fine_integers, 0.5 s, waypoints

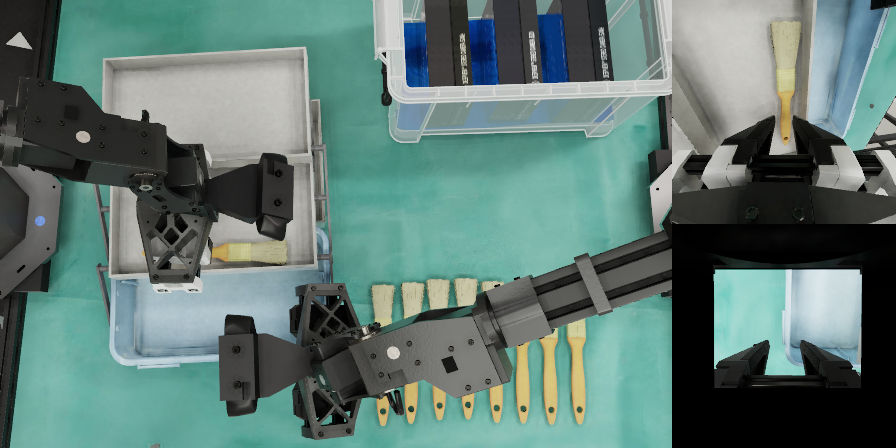R -168 57 75, -2 38 -92, 100 6 1, 39. L -42 176 100, -21 2 -98, -98 -3 21, 22. Camera -150 0 799, 18 3 -98, 1 -100 -2
-16812,5652,7529,-19380,-20663,-3944,3918,-4240,17633,10041,21445,-20933,-2430,2198

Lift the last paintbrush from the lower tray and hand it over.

-16629,6684,6968,-19108,-20388,-4176,3956,-4226,17617,10039,21449,-20928,-2416,2132
